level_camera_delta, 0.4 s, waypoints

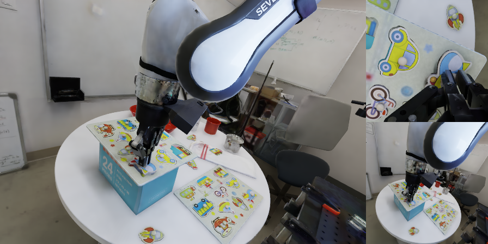R -27 288 353, 0 100 -1, -34 0 -94, 12. Camera 485, 10 42 90, 97 -24 0

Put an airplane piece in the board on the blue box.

R495509502500500501488
